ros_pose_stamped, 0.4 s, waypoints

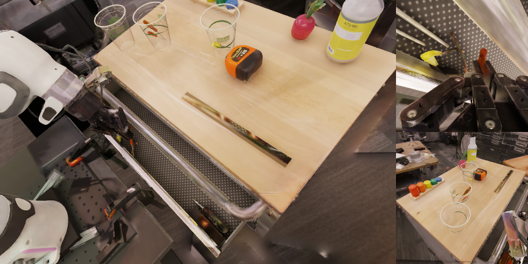R 299 53 -64, 15 -46 -88, 64 -63 44, 9. Camera 320 -372 451, 20 46 -86, 71 -68 -20
pose: {position: {x: 0.2990, y: 0.0533, z: -0.0640}, orientation: {x: 0.903, y: 0.349, z: -0.011, w: 0.249}}
gripper: {position: 0.0087}

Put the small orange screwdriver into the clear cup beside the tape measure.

pose: {position: {x: 0.2990, y: 0.0533, z: -0.0680}, orientation: {x: 0.904, y: 0.346, z: -0.013, w: 0.251}}
gripper: {position: 0.0000}
